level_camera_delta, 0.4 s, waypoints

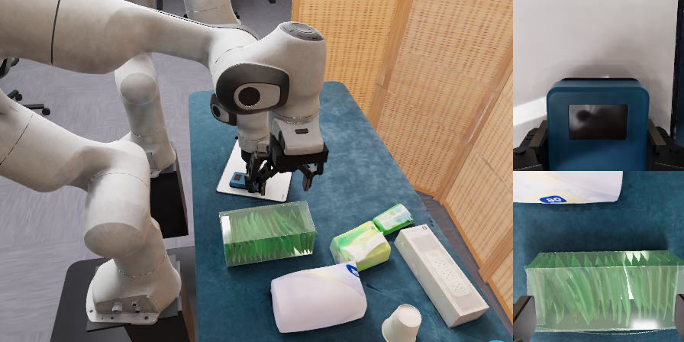R 60 546 545, -3 100 -2, -98 -3 -18, 85. L -4 818 844, 0 100 0, -22 0 -98, 50. Camera 839, 0 67 74, 100 -1 0

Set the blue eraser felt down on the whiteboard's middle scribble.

L499501502500500501460
